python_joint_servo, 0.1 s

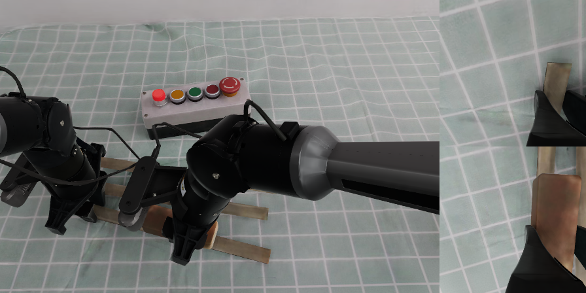R joints 53 113 -80 6 42 -23, 249 95 49, 10 33 -94, 96 -29 0, 38. L joints -9 101 -55 0 46 -81, 298 244 12, 0 1 -100, 96 -27 0, 21. Camera 30 31 517, 60 2 -80, -2 -100 -3
right.servo_j([0.930, 1.980, -1.396, 0.104, 0.728, -0.403])
right.gripper.move(0.038)
left.servo_j([-0.159, 1.764, -0.957, -0.001, 0.808, -1.415])
left.gripper.move(0.021)

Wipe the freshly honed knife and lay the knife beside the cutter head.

right.servo_j([0.959, 2.126, -1.619, 0.081, 0.828, -0.343])
right.gripper.move(0.032)
left.servo_j([-0.157, 1.772, -0.963, -0.002, 0.825, -1.415])
left.gripper.move(0.000)
